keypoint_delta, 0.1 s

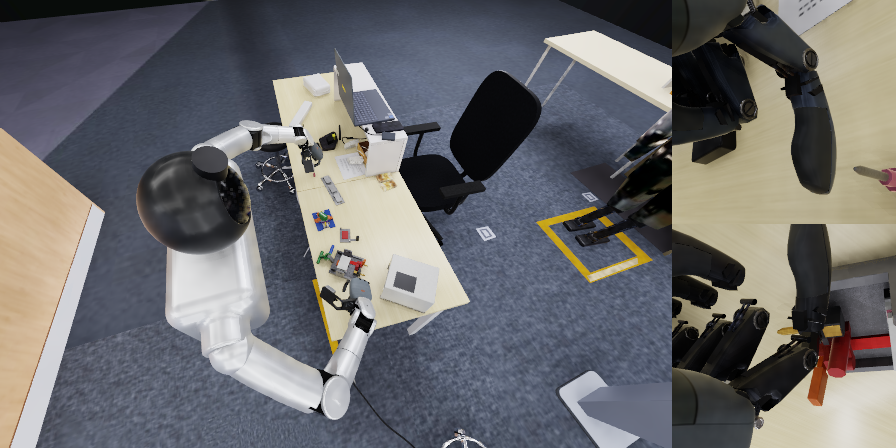R 34 1010 334, -34 94 2, 6 0 100, 38, tips 22 90 51, 6 152 133, -22 87 78, -43 102 82, -63 120 75. L -142 983 1038, -48 88 5, -87 -46 -15, 31, tips 20 -59 61, 15 -136 136, -18 -101 59, -38 -117 63, -56 -130 67. Camera 1081, 0 83 56, 100 0 0

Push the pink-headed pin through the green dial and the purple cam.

R500500500500500496500500505t500500500i500500500l500500500 L500502505504502500496498499
